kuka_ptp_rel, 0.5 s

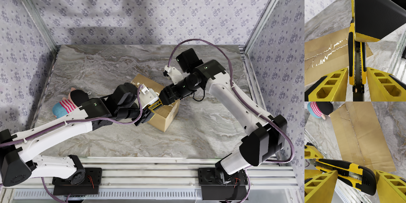R joints 30 88 84 -65 -22 -1, 265 -76 225, 12 50 -86, 60 -73 -34, 65. L joints -56 72 60 -30 1 1, 214 6 221, 42 -60 -68, -82 -57 0, 31. Camera -164 -9 923, 51 0 -86, 0 -100 0

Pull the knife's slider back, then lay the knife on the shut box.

R: PTP_REL {A1 -2.30, A2 0.04, A3 0.94, A4 -1.00, A5 -1.20, A6 -2.08}
R: GRIP(30.1)
L: PTP_REL {A1 0.04, A2 -0.04, A3 -0.18, A4 0.15, A5 0.02, A6 0.02}
L: GRIP(17.8)
